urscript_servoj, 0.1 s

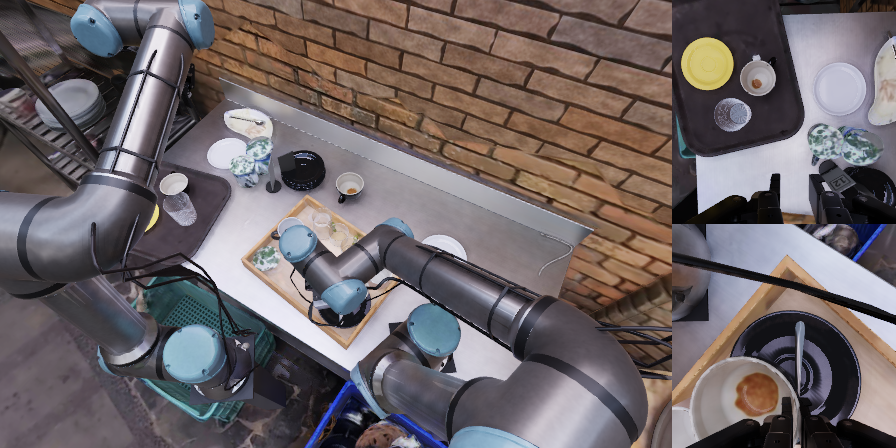R joints 125 -113 143 -114 -102 36, 155 -58 86, 3 -23 -97, 2 97 -23, 8. L joints 79 -81 70 -78 -90 117, 563 286 391, -1 1 -100, 79 -62 -1, 27. Camera -188 -47 1000, 51 -3 -86, -9 -100 -2
servoj([2.1737, -1.9713, 2.4993, -1.9864, -1.7784, 0.6298]) # right
rq_move(233) # right
servoj([1.3735, -1.4116, 1.2214, -1.3645, -1.5642, 2.0408]) # left
rq_move(176) # left

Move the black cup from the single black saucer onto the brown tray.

servoj([2.2024, -2.0129, 2.3839, -1.8298, -1.7782, 0.6590]) # right
rq_move(254) # right
servoj([1.3624, -1.4214, 1.1980, -1.3402, -1.5677, 2.0295]) # left
rq_move(178) # left
